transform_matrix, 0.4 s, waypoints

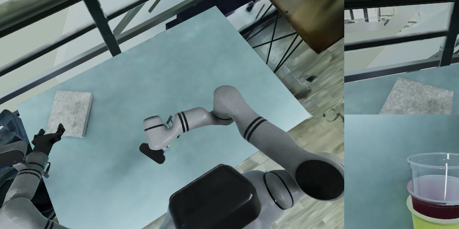R 308 -57 47, 10 -19 -98, 89 46 0, 64. L 511 331 196, 77 -20 -60, -25 -97 1, 64. Camera 167 14 855, 24 -14 -96, -52 -86 0
right matrix: -0.449 0.887 0.104 0.308 0.866 0.461 -0.192 -0.057 -0.219 0.004 -0.976 0.047; gripper: 0.064
left matrix: 0.582 -0.249 0.774 0.511 -0.142 -0.969 -0.204 0.331 0.801 0.009 -0.599 0.196; gripper: 0.064

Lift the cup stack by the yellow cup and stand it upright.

right matrix: -0.454 0.885 0.102 0.306 0.864 0.466 -0.192 -0.055 -0.217 0.001 -0.976 0.033
